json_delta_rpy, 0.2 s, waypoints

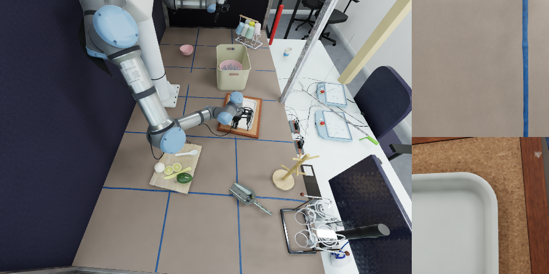R 597 -316 35, 14 10 -99, -24 -96 -14, 35. L 404 868 208, -22 1 -98, -7 -100 1, 87. Camera 425 -1094 1037, -3 56 -83, 100 6 0

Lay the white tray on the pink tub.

{"right": {"position": {"x": -0.8, "y": 0.8, "z": -3.1}, "rotation": {"roll": -0.1, "pitch": 0.1, "yaw": 0.1}}}
